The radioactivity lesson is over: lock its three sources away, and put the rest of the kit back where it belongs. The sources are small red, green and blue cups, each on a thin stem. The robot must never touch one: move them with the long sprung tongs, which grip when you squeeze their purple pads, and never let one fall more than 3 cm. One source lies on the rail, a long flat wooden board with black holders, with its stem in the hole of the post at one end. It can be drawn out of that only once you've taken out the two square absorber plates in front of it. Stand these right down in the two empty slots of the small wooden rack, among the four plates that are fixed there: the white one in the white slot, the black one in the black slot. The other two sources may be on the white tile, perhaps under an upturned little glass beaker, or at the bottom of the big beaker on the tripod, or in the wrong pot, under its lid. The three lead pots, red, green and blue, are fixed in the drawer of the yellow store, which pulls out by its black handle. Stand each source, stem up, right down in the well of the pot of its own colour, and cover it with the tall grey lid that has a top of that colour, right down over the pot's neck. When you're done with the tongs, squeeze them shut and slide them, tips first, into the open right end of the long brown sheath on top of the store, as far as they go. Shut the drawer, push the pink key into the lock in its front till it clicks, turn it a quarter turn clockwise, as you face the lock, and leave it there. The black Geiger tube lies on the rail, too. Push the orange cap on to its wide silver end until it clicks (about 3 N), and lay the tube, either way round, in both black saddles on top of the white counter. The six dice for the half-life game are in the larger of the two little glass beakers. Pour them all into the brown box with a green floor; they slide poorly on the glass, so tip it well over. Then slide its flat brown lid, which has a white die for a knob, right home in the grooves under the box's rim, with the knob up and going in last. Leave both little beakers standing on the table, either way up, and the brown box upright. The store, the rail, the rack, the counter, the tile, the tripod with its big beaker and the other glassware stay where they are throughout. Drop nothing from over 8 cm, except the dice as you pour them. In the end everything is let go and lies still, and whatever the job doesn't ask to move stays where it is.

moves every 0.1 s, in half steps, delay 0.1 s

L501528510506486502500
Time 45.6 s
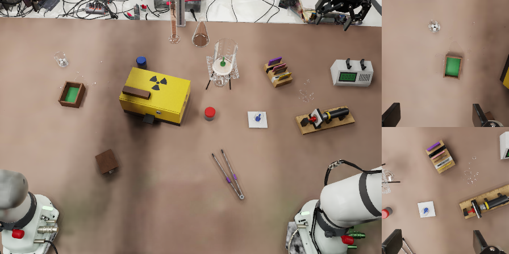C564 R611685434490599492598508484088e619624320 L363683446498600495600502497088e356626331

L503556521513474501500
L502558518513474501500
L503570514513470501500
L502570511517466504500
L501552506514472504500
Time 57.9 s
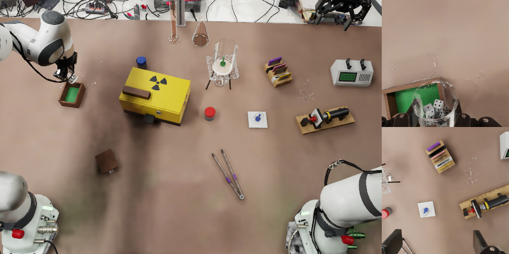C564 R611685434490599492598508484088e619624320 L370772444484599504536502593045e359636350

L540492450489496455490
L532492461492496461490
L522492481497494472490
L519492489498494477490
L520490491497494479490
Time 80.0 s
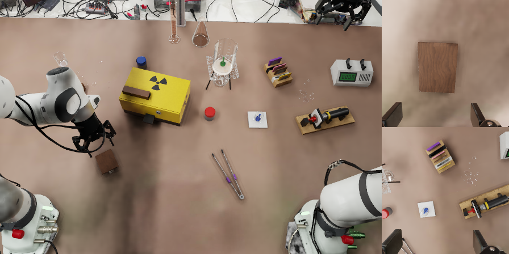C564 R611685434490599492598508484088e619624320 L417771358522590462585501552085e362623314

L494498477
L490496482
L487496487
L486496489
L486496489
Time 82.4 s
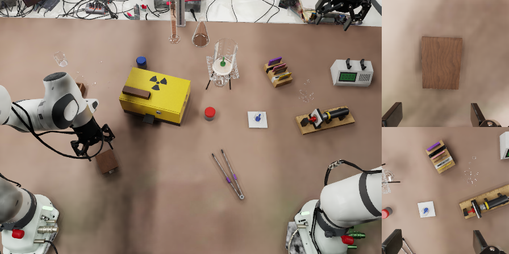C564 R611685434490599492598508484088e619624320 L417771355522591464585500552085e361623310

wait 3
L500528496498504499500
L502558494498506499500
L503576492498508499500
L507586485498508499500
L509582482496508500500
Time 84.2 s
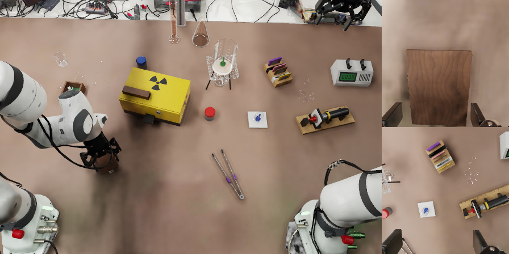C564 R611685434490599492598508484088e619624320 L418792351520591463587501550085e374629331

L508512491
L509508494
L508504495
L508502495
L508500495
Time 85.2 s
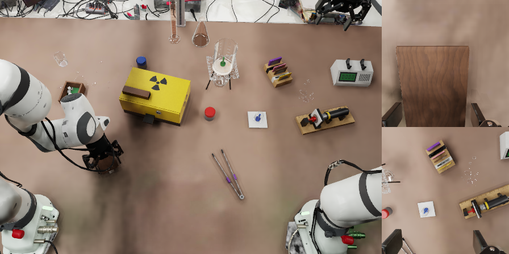C564 R611685434490599492598508484088e619624320 L420793350520591463588500548085e376630332

L494500501
L494500501
hold
hold
hold
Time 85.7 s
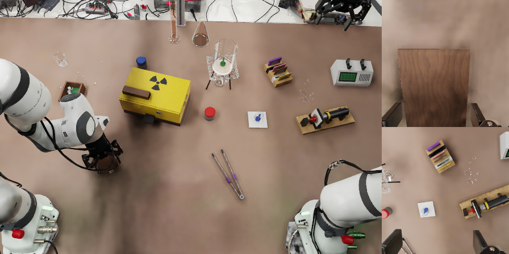C564 R611685434490599492598508484088e619624320 L420794350521590463588500548085e376630333

hold
hold
R473512490502496508494 L499500497499500502460
R446522480502492518494 L499500497499500502460
R443526477502492518495 L499500497499500502460
R439530470504490519494 L501470498500502500460
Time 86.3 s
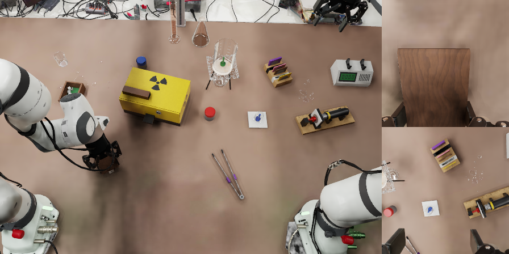C564 R608686434486599492598512485082e619624320 L420794350521590463588500548070e375630332

R437528464506490520494 L504440500500504500460
R432526461506488523494 L506410502502506501460
R450520463505490518500 L502414504
R444522461506490520494 L511414512508514503490
R432528458508488524494 L518422516511526505490
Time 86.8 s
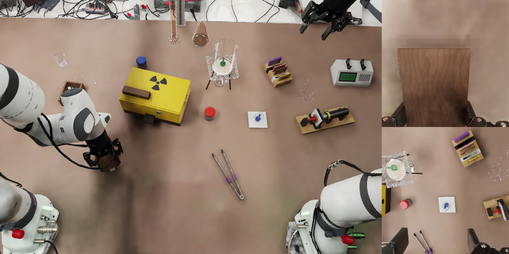C564 R597691431475596491597524490076e619624316 L422786350520590462589499545070e372627327

R437526461506490523494 L519440515511528505490
R430530457506488523494 L534446517511532505490
R425532454507488526494 L542450520513536506490
R435526460506490523494 L537458519511532505490
R432530458505490525494 L542456523511534505490
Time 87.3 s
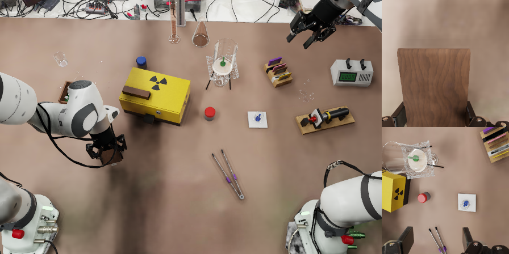C564 R585696426462592491592538497064e619623313 L427778353512593465596498527070e369625320

R427530455507490526494 L544454524513536506490
R437524461506490523494 L538460522511532505490
R432528458506490523494 L543456526514534504490
R426528457504488527494 L545456527514536504490
R437524461505490522494 L537462524511532505490
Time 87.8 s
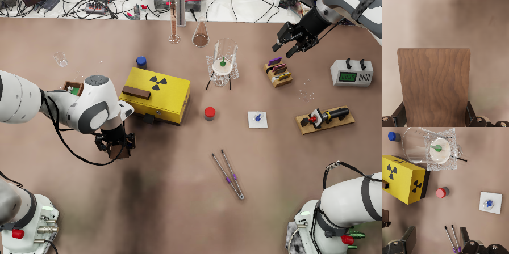C564 R573702421449585488586551503055e619623310 L434772356505595470600497506070e370625319

R433528459504490524494 L540460526512534503490
R426530459503490525494 L543458530512538503490
R436524463505492522494 L538464527512534503490
R433530464504492524495 L541462529512538500490
R427532462503490525495 L544462531513542501490
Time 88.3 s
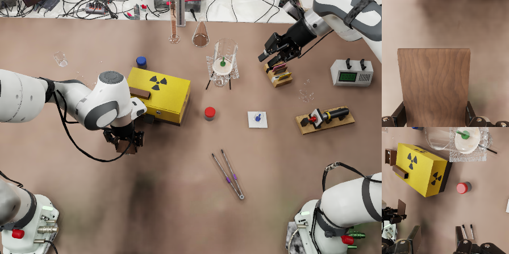C564 R560707415438577484577564508046e618623310 L441766360499597478599497485070e370625318

R437528469502492523495 L536468528511536502490
R432534468500490522500 L543466530512538500490
R426538471501490524500 L548464533513540499490
R434534476500492522500 L540470531510536499490
R431540474499490523494 L544468531510538499490
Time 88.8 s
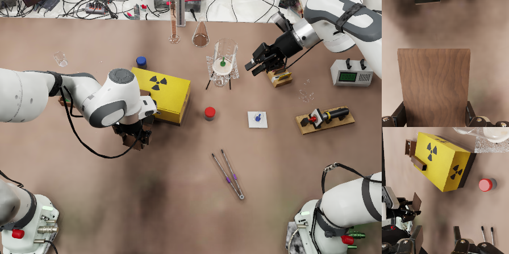C564 R548711409428566479565575511042e617623312 L448761363498599486593497463070e371625317

R426542474498490525494 L548466533512540500490
R437536476499492521494 L541470532510534499490
R430538471498490522500 L546466532511536498490
R425536468496488524500 L549464534511540498490
R435530472498490522500 L541468532510536499490
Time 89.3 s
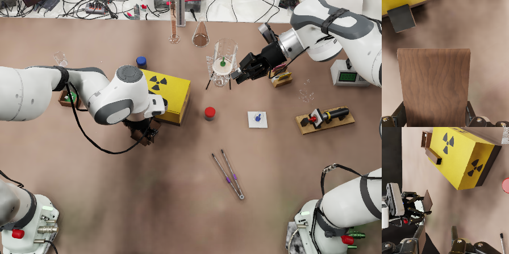C564 R536717405421555474554583513035e614624318 L456756367499600492582496443070e372625318

R431534467495488523500 L546466535511538498490
R426534467494488527500 L548464536512540496490
R436528470495490523500 L543470533509534497490
R430532471495490523500 L548466536510538495490
R423532472494490524500 L554464538512542493490
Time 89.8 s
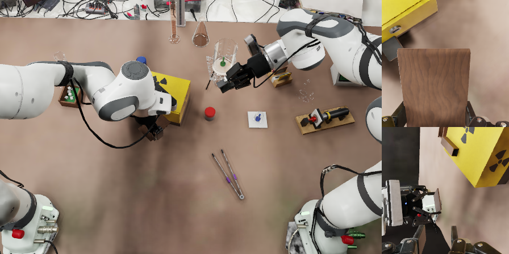C564 R523723399416543467541590513035e610627326 L463750370502600497567496426070e373625318

R436524478496490521500 L546470535510534495490
R430526476497490519500 L554466538512538493490
R427526477498492518500 L556464539514540493490
R440518482497494515500 L549470534512534493490
R441518481500494512500 L535480527509522497490
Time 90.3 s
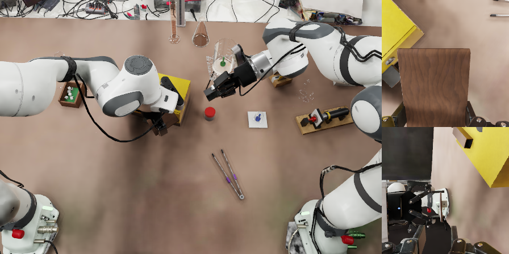C564 R512728394413532462530595511035e606630333 L470745374507600501548497413070e373625319

R447514482498496511500 L521488523507512500490
R449512483499498509500 L516494520506506502490
R459510486500498507500 L514494519504504500490
R464510489 L512494518
R469510492 L512494518
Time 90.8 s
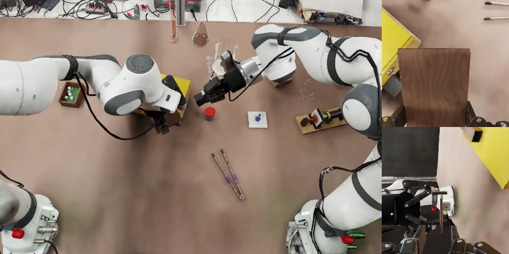C564 R504730390413527459525596510035e603632336 L473744375509600502543498410070e374626319

R471510493 L511494517
R471512493 L507496512
R471512493 L503498507
R470512495
R472512496 L494500501
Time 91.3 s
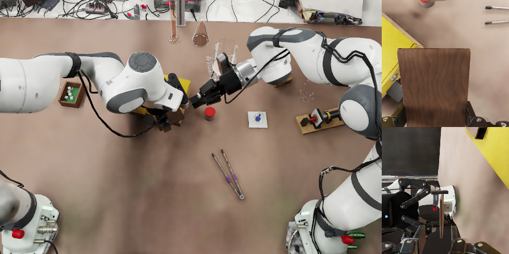C564 R500731389413526458524596510035e601633337 L475743377509600503541499409070e375626321

R478512498 L496500500
R483510501 L496500500
R487510501 L497500498
R489508502 L497498498
R489508502 L497498498
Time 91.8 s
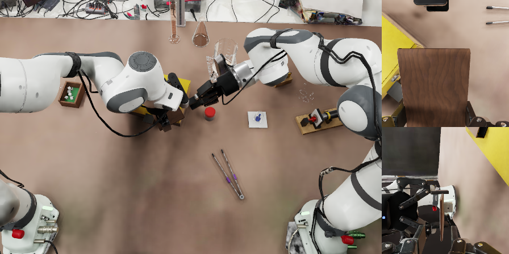C564 R498731388413526458524596510035e601633337 L474743378509600503542499409070e375626321

R489508502 L497498498
R490506501 L497498498
R493504500
R497502501
hold
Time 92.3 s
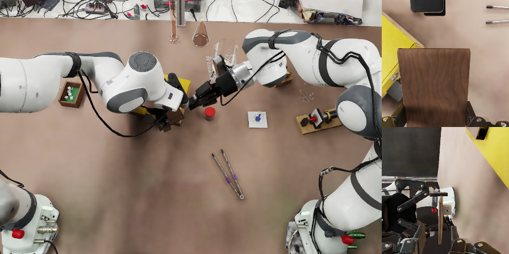C564 R497732388413527459524596511035e600634337 L474743377508600503542499409070e375626321

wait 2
R482504491
R467510485
R464512482
R463514481
R466512483
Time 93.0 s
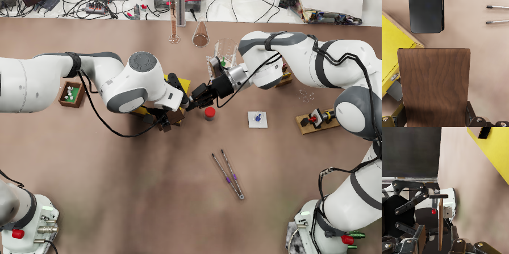C564 R493733386412526460524596511035e599634337 L474743377508600503542499409070e375626321

R470510488
R475508491
R481506492
R483506494
R483506494
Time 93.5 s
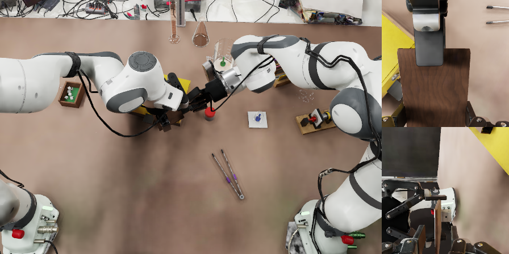C564 R488735384413527459524596511035e596635338 L474743377508600503542500409070e375626320

R483506494
R483506494
R489504495501500498465
R492502497501500498465
R496500500501500498467
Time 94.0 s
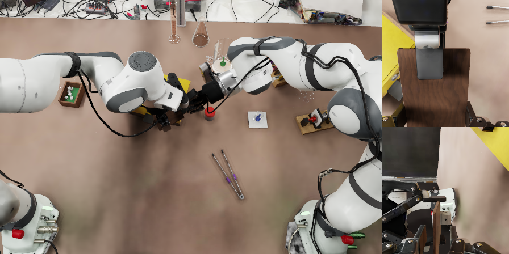C564 R485736383413527459524596511026e595636338 L474743377508600503542500409070e375626320

R498498499500500500482
R502500501500500500495
hold
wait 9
L500500500500500500519
L500500500500500500519
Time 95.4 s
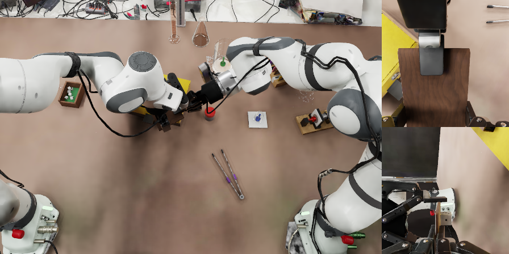C564 R485736383413527460524596512004e595636338 L474743377508600503542500409070e375626320

L500500500500500500519
L500500500500500500512
hold
R499500494
R499500494
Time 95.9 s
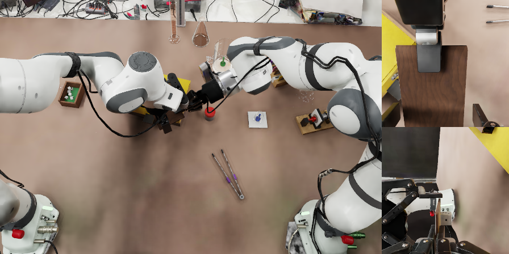C564 R485736383412527460524596512004e595636338 L474743377508600503542500409089e375626320

R499500494
R499500494
R499498494
R499500494
R498500496
hold
L498470499
L496444500
L494442498
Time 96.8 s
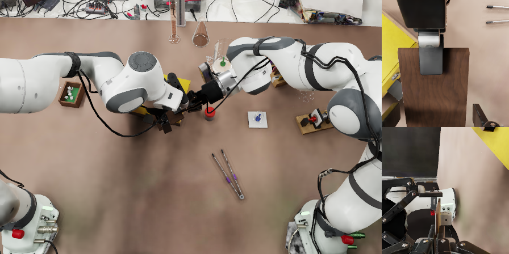C564 R485736383413527459524596511004e595636338 L474742377508600504542500409089e374626320

L488434492503500495500
L487438487505500492500
L483446482507500490500
L484462477503500492500
R502500501493502496496 L485472476502500489500
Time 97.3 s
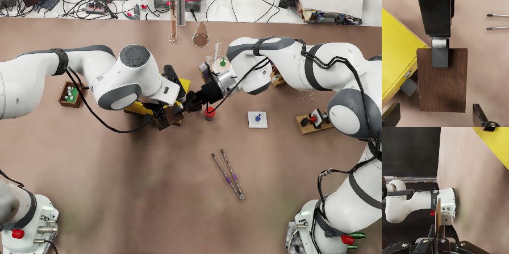C564 R485736383413527459524596511004e595636338 L472730378510599510543504410089e369624313

R502500501490504493496 L486478477503500488500
R502500501485504493496 L488484478504500486500
R502500501484506492496 L490484479504502486500
R502500501484506492496 L490484479506502487500
R502500501484506492496 L491484480505502489500
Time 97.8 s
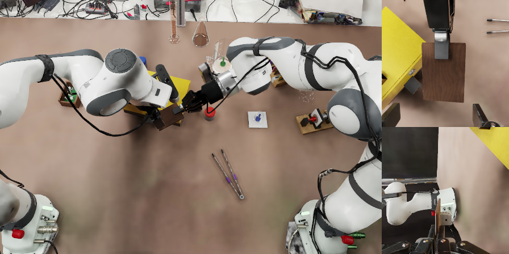C564 R485736383413527459526596507004e595636338 L470726376515598515544507410089e364623305

R502498501484506492496 L491484480505502489500
R502498501487504491496 L494486480502502489500
R502498501471508486496 L498492482499502490460
R502498501456514479496 L500496486497502493460
R502498501440518471496 L503498488496504495460
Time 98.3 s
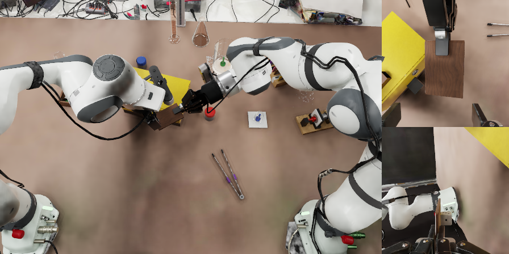C564 R485736383413526459531595496004e595636338 L468724374519596519545509411078e360622300

R502500501432522465496 L507500490496504495475
R502500501421524461496 L508500491496504495492
R502500501411526457496 L505500492
R502500501401530450496 L503500495
R503500499393532448496
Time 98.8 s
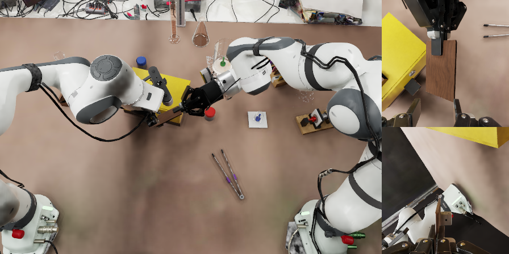C564 R485736383412526460545573449004e595636338 L468724373521596518544507410045e360622299

R503502499387534443496
R503502499383534441496
R504502498379534441496
R503500499377534439496
R503500499379534441496
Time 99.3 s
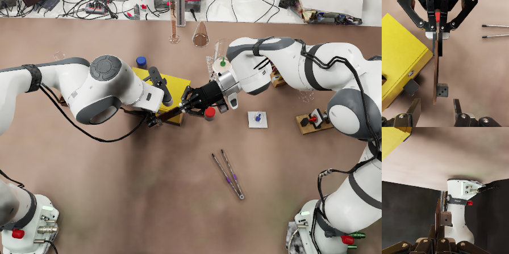C564 R485736383412525460541502409004e595636338 L468724373522596518543507410045e360622299

R503500499382532443496
R501498498389530447496
R501498498395528449496
R503498499405524455496
R502498501413522458496
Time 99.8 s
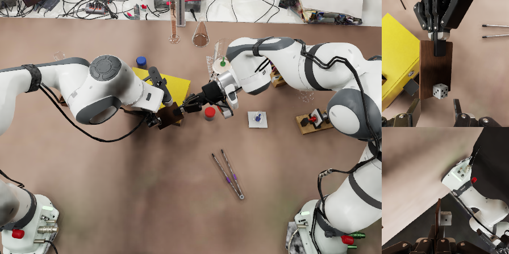C564 R485736383412526461511430429004e595636338 L468724373522596518543507410045e360622299

R502498501422520462496
R503500502429518466496
R503500502437516469496
R503500502442514472496
R503500502461508479496
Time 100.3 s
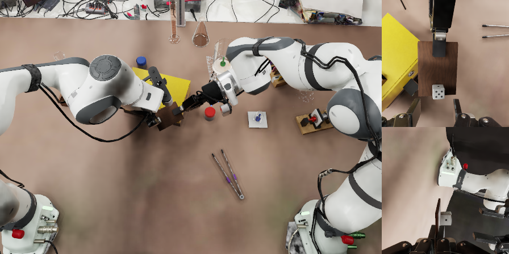C564 R485736382412526461486406469004e595636338 L468724373522596518543507410045e359622299

R503498502477504488496
R503498502488500492496
R503498502492498495496
R503498502493498496496
R502498504493498496496
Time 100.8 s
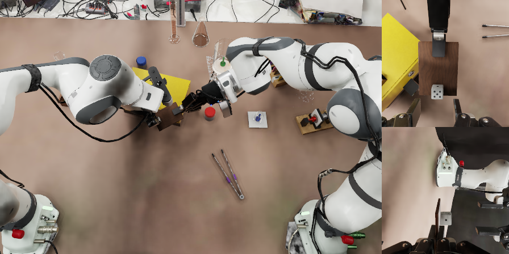C564 R485736382412527461480404480004e595636338 L468724373522596518543507410045e359622299

R502500504
R501500506
R502500504
hold
hold
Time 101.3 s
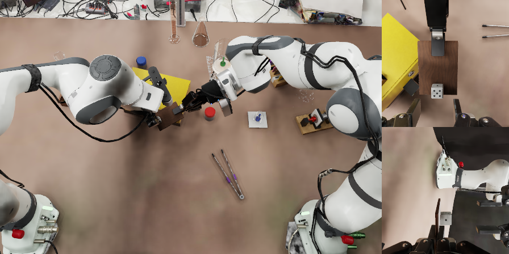C564 R485736383413527459478404483004e595636339 L468724373522596518543507410045e360622299

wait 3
L503524507501500498500
L506546513500500496500
L506552516
L511558517500502496500
L515554517
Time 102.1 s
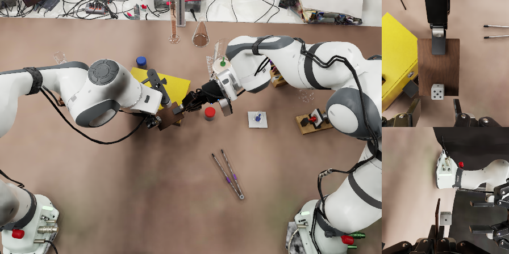C564 R485736383413527459478404483004e595636339 L468728374524595519544507410045e360622300

L518550516
L516544515
L514534516
L512528515
L511526517
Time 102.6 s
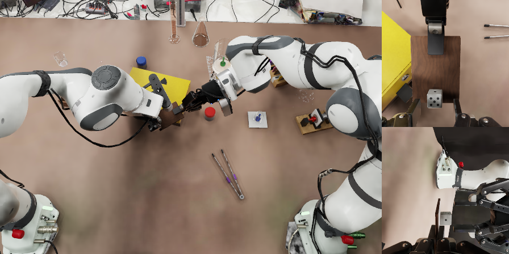C564 R485736383413527459478404483004e595636339 L469735375526595518543505410045e363623305

L511526517
L511528517
L512528515
L510522514
L510516511
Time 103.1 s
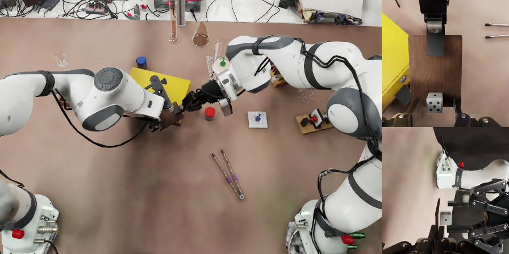C564 R485736383413527459478404483004e595636339 L470738375526595517543505410045e365623307

L510512511
L510508511
L510508511
L509508508
L511506505
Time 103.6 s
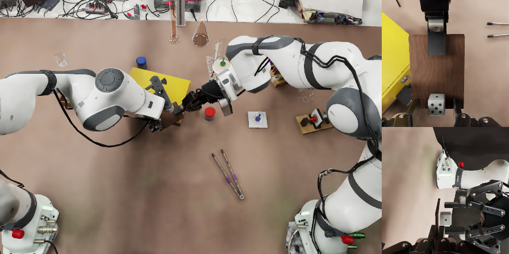C564 R485736383413527459478404483004e595636339 L470739376525595518542506410045e366623308

L509502504
L508500503
L503498502
hold
hold
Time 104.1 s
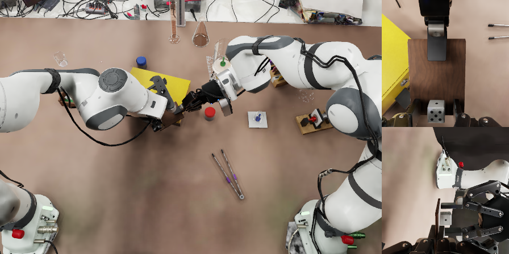C564 R485736383413527459478404483004e595636339 L472740377525595518543506410045e367623310

L497498498
L497498498
L497498498
L497498498
L497498498
L497498498
L497498498
L497498498
L497498498
L497498498
L497498498
L497498498
L497498498
L497496498
L497492498
L497494498500500500460
L497496498500500500460
L499498497500500500460
L499500497500500500475
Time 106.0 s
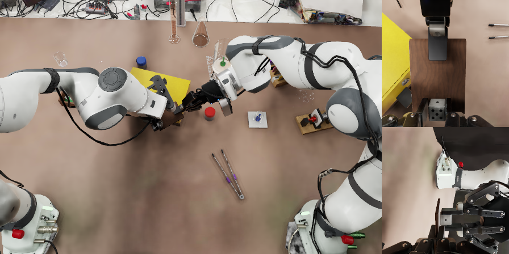C564 R485735383413527459478404483004e595636339 L471739377524595518543507410023e367623309

L499500497500500500481
L499500497500500500481
L499500497500500500481
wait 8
R501502503502500501522
R501502503502500501522
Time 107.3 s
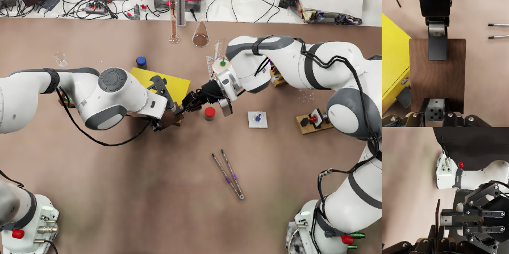C564 R485735382413527459478404483004e595636339 L471739377524595518543507410020e367623309

R501502503500500500521
R501502503500502500510
hold
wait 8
R523490512
R551482524
